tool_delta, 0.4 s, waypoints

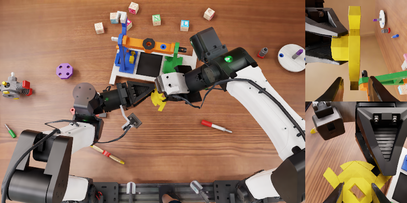R 29 682 232, -71 70 -11, -28 -14 95, 28. L -13 699 255, 96 1 28, -5 99 13, 28. Camera 886, -1 95 30, 100 1 0

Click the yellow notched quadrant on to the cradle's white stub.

R500500500500500501487 L500499503501499499501
